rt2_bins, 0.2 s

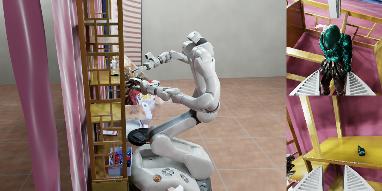R 409 -267 648, 86 43 -26, 40 -90 -15, 42. L 443 -75 613, 68 -74 2, -17 -18 -97, 51. Camera 539 1724 1172, -10 -93 -34, -99 10 0

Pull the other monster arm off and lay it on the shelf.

0 114 146 128 136 127 134 164 128 128 131 126 132 130 233
